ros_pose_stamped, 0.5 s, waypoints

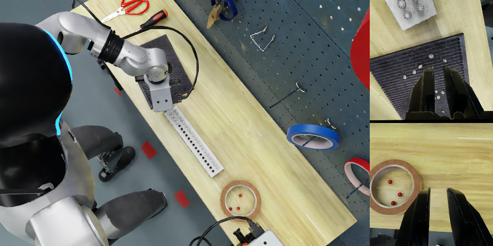R 264 -324 102, 70 7 -71, 10 -99 -1, 17. L 259 123 46, -1 0 -100, -93 36 1, 11. Camera 144 -193 873, 15 23 -96, 85 -53 0
right_pose: {position: {x: 0.2640, y: -0.3239, z: 0.1023}, orientation: {x: -0.924, y: -0.045, z: -0.379, w: 0.022}}
right_gripper: {position: 0.0169}
left_pose: {position: {x: 0.2595, y: 0.1231, z: 0.0463}, orientation: {x: 0.566, y: -0.825, z: -0.003, w: 0.007}}
left_gripper: {position: 0.0110}

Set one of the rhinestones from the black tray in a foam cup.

right_pose: {position: {x: 0.2640, y: -0.3237, z: 0.1022}, orientation: {x: -0.924, y: -0.045, z: -0.378, w: 0.022}}
right_gripper: {position: 0.0166}
left_pose: {position: {x: 0.2649, y: 0.1182, z: 0.0321}, orientation: {x: 0.591, y: -0.806, z: 0.022, w: -0.015}}
left_gripper: {position: 0.0099}
